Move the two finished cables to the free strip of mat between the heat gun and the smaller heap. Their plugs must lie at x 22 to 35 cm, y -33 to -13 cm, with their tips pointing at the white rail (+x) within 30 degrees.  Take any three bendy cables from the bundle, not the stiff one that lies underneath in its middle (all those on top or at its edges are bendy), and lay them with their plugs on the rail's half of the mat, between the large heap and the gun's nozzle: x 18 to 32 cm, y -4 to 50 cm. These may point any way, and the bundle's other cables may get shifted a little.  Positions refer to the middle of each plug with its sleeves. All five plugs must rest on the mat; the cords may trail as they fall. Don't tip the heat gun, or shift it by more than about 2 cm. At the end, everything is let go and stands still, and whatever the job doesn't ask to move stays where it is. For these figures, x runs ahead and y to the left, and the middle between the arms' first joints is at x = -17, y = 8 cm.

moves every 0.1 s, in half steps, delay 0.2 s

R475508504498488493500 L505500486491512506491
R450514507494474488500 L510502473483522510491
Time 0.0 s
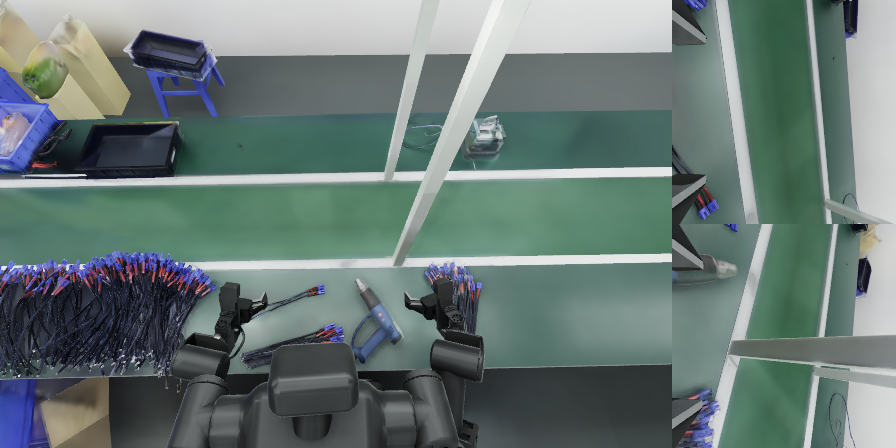C562 R573762335474558577595502531107e575753219 L435764332509559581599501487107e420756218

R434520508492466484491 L509494472482526514484
R433522510493466482491 L509494472482526514489
R430522508491464481489 L495498469479524519485e344430569
R430520508491464481493 L497496463476528519490e349418580
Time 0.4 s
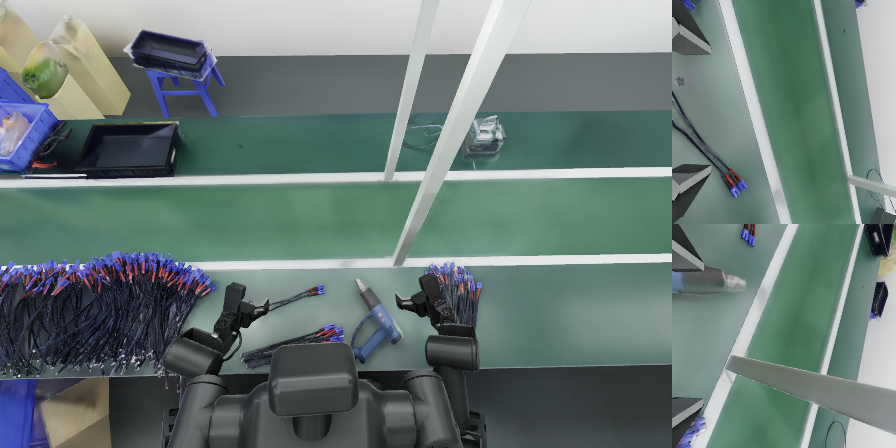C562 R561766336466565568587494549100e584750224 L439765326518568571595505471090e408753225

R430520510493464482492 L499492457473532520485e352402585
R430522510492464484494 L498492456472534521489e360386585
R431520509490464483492 L498496456472534521484e378376584
R431518509491464481495 L498502466476530519489
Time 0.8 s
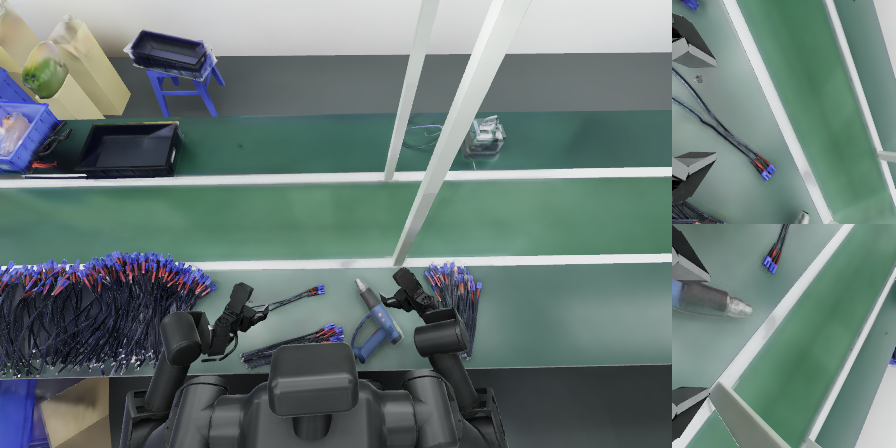C562 R548770338459573555571488569090e595746236 L442764319523579556587508452073e388740236

R430518510493464482492 L508504466478528516485
R432520512493464482494 L508500469479526515490e457408568
R434520511493466482491 L510500470479526515485e472420569
R434518511493466482494 L505500469481528516489
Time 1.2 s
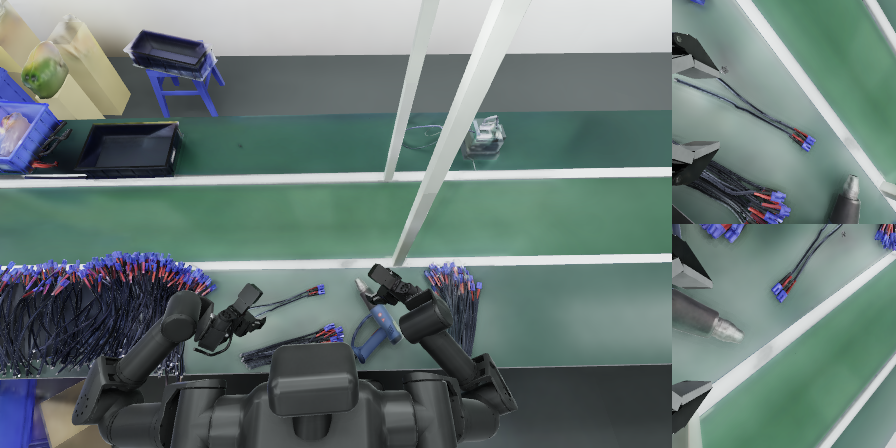C562 R534774340456581540550485585081e600741254 L443764311524590537575508434056e373722251

R434518511491464481492 L508500469481528516484
R436518512493464482494 L511498471482528514489
R438520514494464481492 L511500471480528513485e514468568
R436524512493466482494 L511500471480528513490e517464568
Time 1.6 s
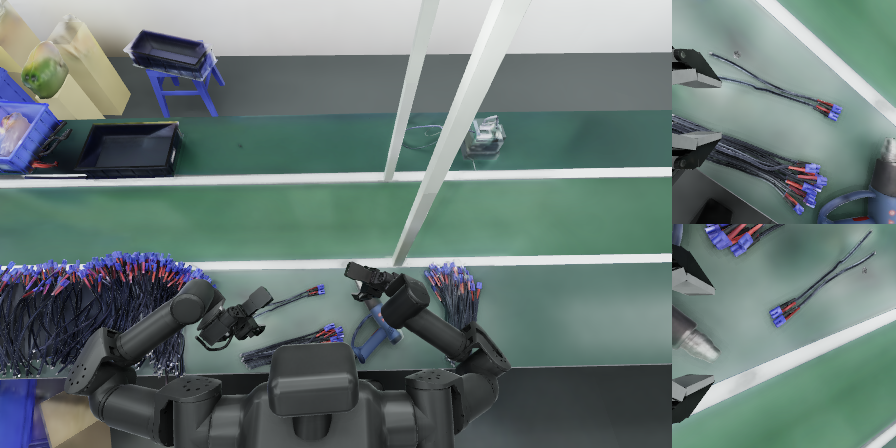C562 R522778341458587526529485595073e599736271 L444764304520596521562505421040e372713262

R439528512494466481493 L504500485488516509493
R442530512494468478495 L501500498498506503500
R443532510493470472495
R444532511494474471500
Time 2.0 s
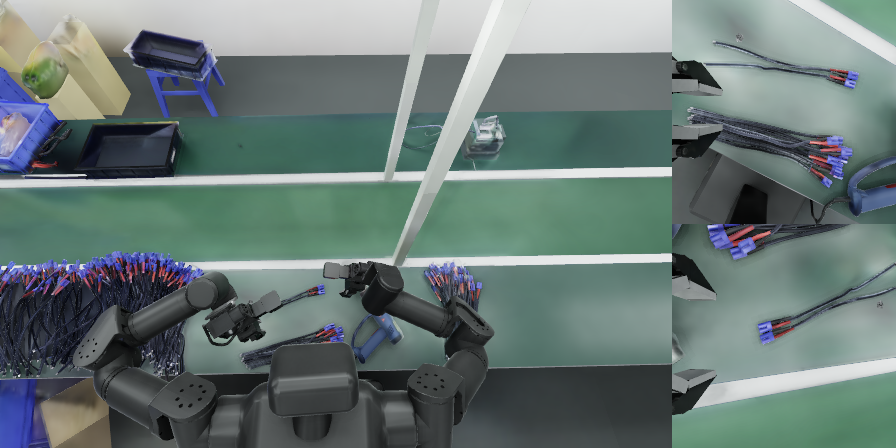C562 R510784343465593513504488599065e590731287 L446765300516598508550500413028e374709272

R451532509496478472500 Le493478502
R461530509496482475500 Le493474502
R470524507497484480500 L496498502
R484514505498490489500
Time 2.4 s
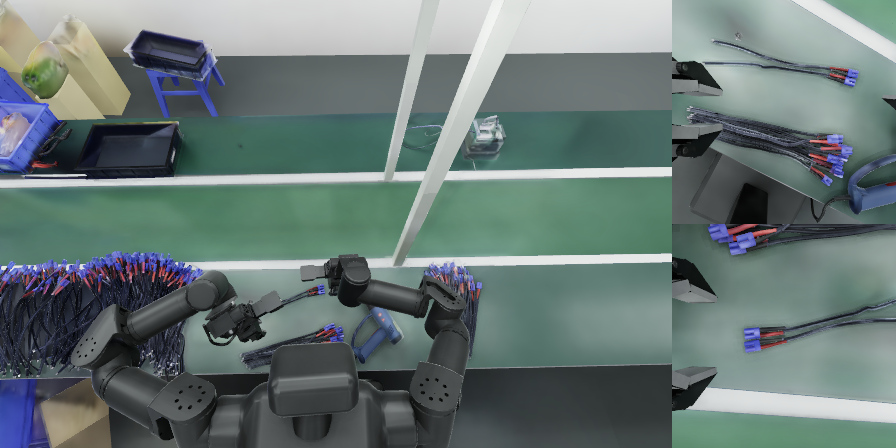C562 R500790344482598504485493599061e577726300 L446765300516598508549499413027e374707273

R489512504499492492495
R488514503498492489495
R484514501498492489500 Le493476502
R489510502499494492500 Le493474502
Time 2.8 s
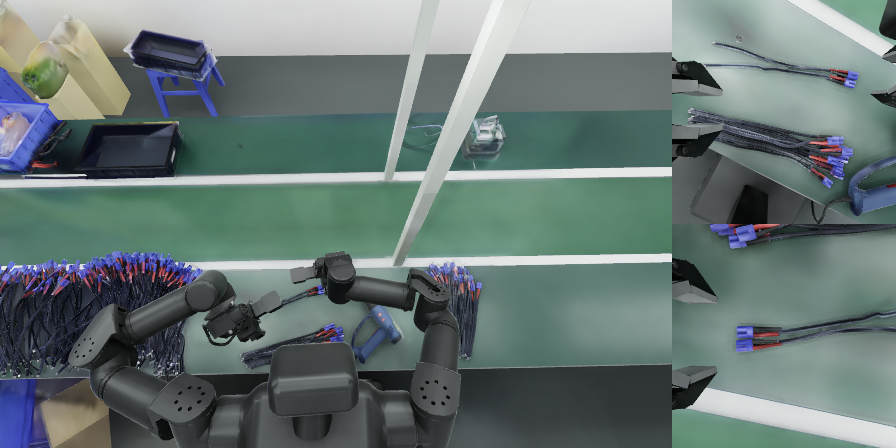C562 R496794346491600502478496597059e569724305 L446765300516598509549500413027e374706273

R492508501498496493500
R492508501498496493500
R492508501499496494500
R494508501499496494500
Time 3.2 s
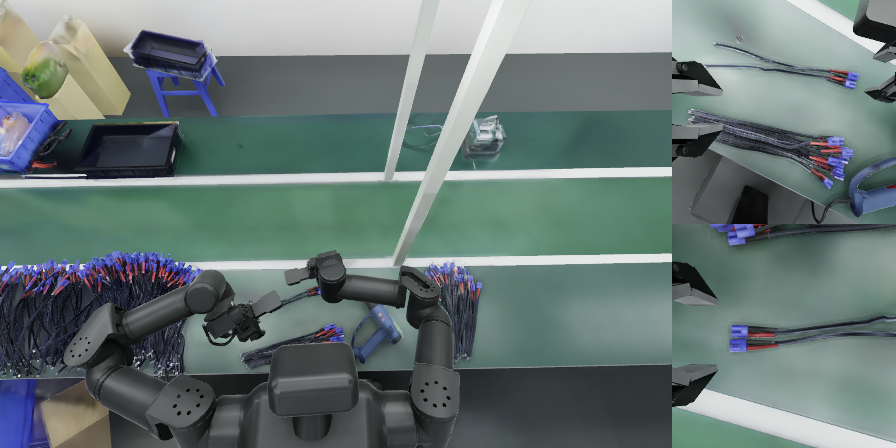C562 R493796346496600501474498596057e563723307 L446765300515598509549500413027e373703273

R494506501499496494500 Le496476502
R496502499 Le496478502
hold
hold
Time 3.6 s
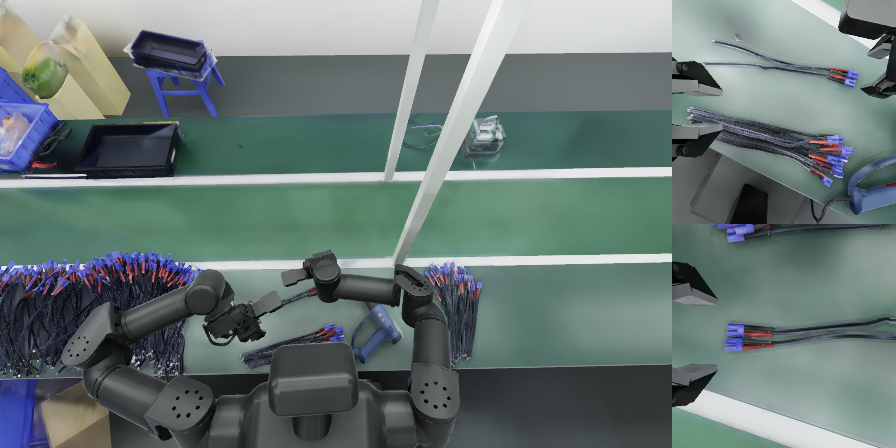C562 R492797346500600500471499596057e560723308 L446764300516598509549500413027e373702273

hold
hold
hold
hold
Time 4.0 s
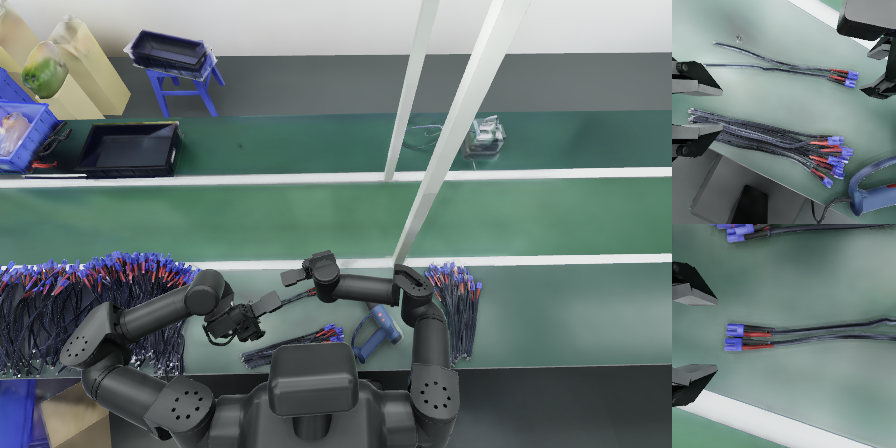C562 R492797346500600500471500596057e560723308 L446765300516598508549500413027e372701273

hold
hold
R499522502
R496544502500504500500
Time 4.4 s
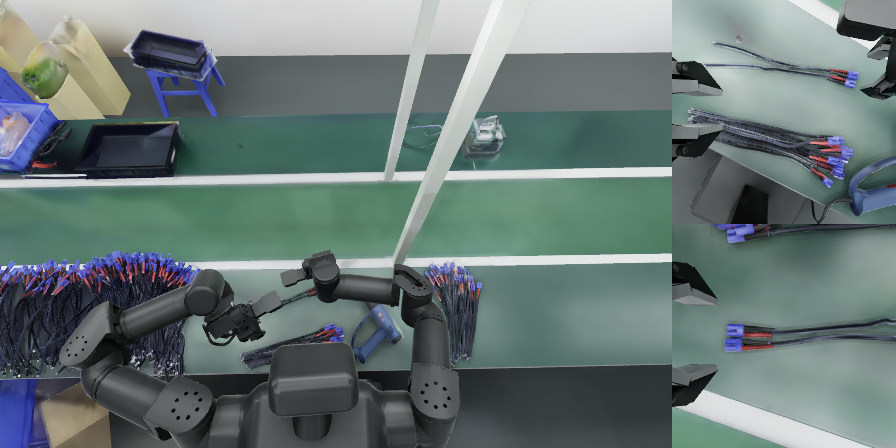C562 R492797346500600500471500596057e559723307 L446765300516598509549500413027e372701273

R494558501
R493558500499506502500
R497550500
R498542499
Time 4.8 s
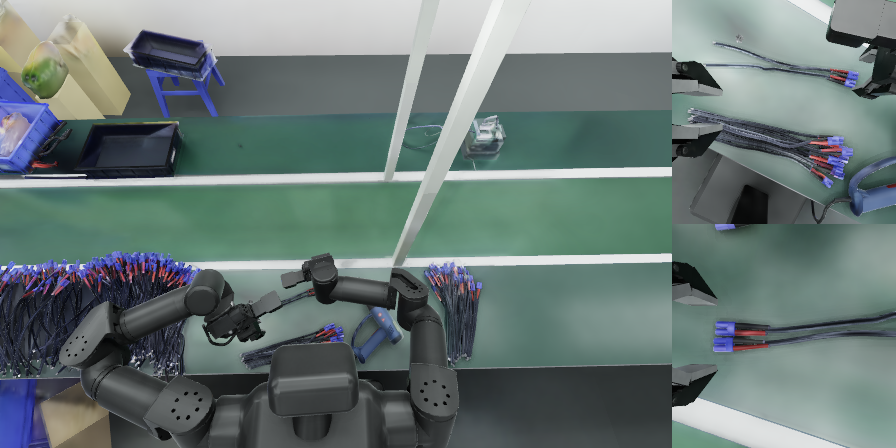C562 R491806346500600500474500596057e556727305 L446765300516598508549500413027e372701273

R498538499
R498538499
R500526500
R500516500
